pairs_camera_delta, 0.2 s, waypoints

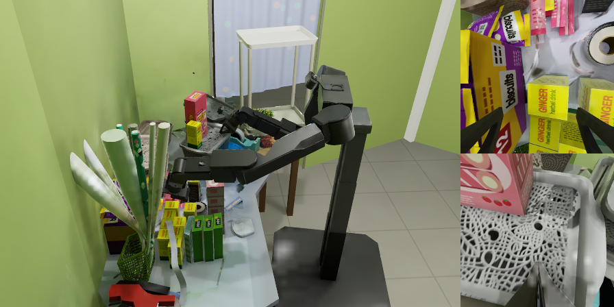R -45 -113 2159, -67 50 55, 25 -54 80, 1. L -247 189 1719, -27 60 76, 96 23 15, 83. Camera 1295, 0 -83 -56

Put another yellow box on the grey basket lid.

R: position x=+3 y=+6 z=+5 rotation rx=-0.4 ry=+0.6 rz=-1.2 grip=-1 | L: position x=+0 y=+16 z=+14 rotation rx=-0.2 ry=+0.9 rz=+0.3 grip=-1
